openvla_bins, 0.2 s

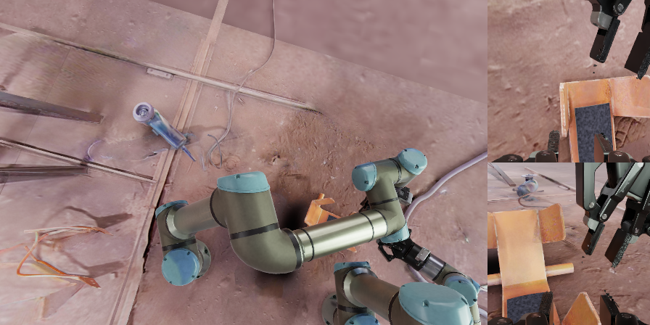R 480 245 1097, -71 -51 48, 64 -76 14, 40. L 433 163 1101, -11 55 82, -45 71 -54, 30. Camera 1239, 0 -18 -98

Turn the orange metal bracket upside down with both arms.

128 128 128 128 128 128 117 143 134 138 125 118 120 88
